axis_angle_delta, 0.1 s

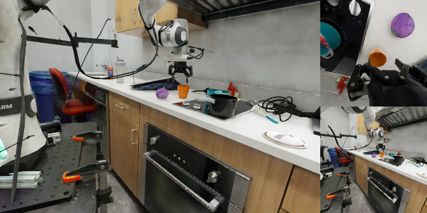R 692 393 94, 17 12 -98, -63 77 -1, 88. Camera 209 -476 201, 37 89 -26, 93 -36 6

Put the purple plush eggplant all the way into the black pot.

position: -5.3 -1.1 1.1; rotation: -0.16 0.18 0.97 22.6; gripper: 8.9
